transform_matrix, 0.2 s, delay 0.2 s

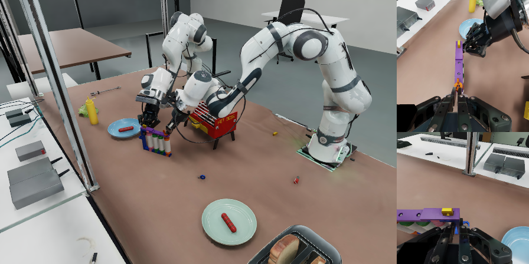R 662 -107 97, 63 31 -71, 44 -90 -1, 8. L 601 43 152, 22 -45 -87, -90 -44 0, 4. Camera 1126 908 806, -53 -65 -55, -78 63 0
right matrix: 0.642 0.437 0.631 0.662 0.306 -0.900 0.311 -0.107 0.703 -0.007 -0.711 0.097; gripper: 0.008
left matrix: 0.381 -0.897 0.222 0.601 -0.778 -0.441 -0.448 0.043 0.500 -0.002 -0.866 0.152; gripper: 0.004

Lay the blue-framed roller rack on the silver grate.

right matrix: 0.642 0.437 0.630 0.662 0.306 -0.899 0.312 -0.107 0.703 -0.008 -0.711 0.097; gripper: 0.000
left matrix: 0.398 -0.889 0.227 0.598 -0.769 -0.458 -0.445 0.044 0.500 0.002 -0.866 0.151; gripper: 0.020
